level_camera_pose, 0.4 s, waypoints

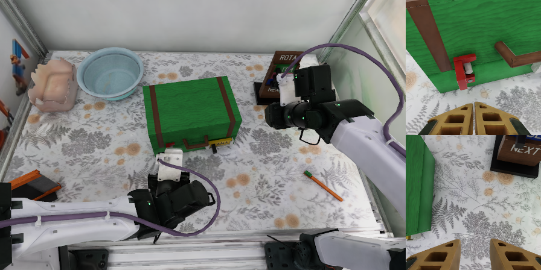R 233 535 367, -11 82 57, 98 -1 21, 24. L -52 609 238, -1 50 87, 100 4 -1, 0. Camera 702, 5 88 48, 100 -6 0
R558634342489582557598499521024 L487652309499550587600504499000

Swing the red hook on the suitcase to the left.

R558634342489582556598499521024 L488651311500547588600500501000
